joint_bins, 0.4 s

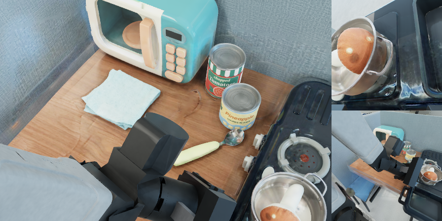R joints -13 85 21 18 39 76, 290 -139 28, 39 -73 -56, -82 -1 -57, 25. Camera 44 -185 588, 52 29 -80, 49 -87 0

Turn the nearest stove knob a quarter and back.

124 144 102 191 122 132 70
